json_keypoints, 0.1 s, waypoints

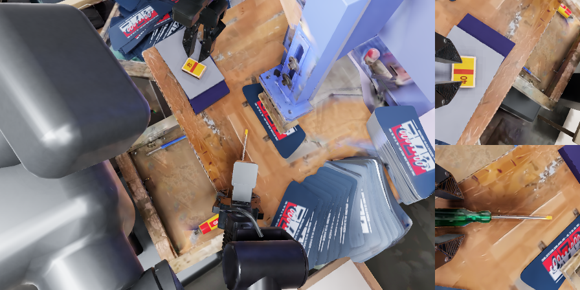R 234 -130 21, 26 31 -91, 77 -63 0, 49. L 328 222 75, -35 -19 -91, -50 87 1, 25. Camera 135 -197 957, 13 21 -97, 85 -52 0
{"right": {"points": [203.0, -168.1, 130.9, 207.1, -108.4, 21.3, 260.9, -152.4, 21.3]}, "left": {"points": [370.2, 245.8, 184.6, 316.6, 242.0, 75.0, 338.9, 202.9, 74.7]}}

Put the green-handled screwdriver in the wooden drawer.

{"right": {"points": [202.6, -168.1, 131.8, 221.3, -120.1, 22.1, 246.4, -140.7, 22.2]}, "left": {"points": [369.1, 245.6, 185.1, 306.0, 261.4, 74.8, 349.5, 183.3, 75.0]}}
